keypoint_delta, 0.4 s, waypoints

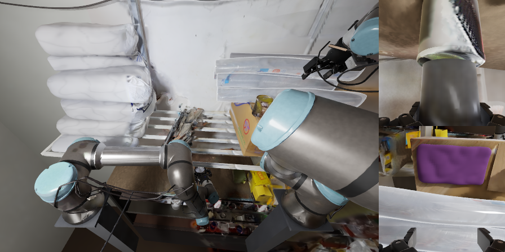R 537 254 620, 2 88 48, -100 1 2, 87. L 77 1071 704, -24 31 92, -97 0 -26, 82. Camera 1236, -1 65 76, 100 1 0

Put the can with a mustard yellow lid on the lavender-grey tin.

L498502500495501498505501500
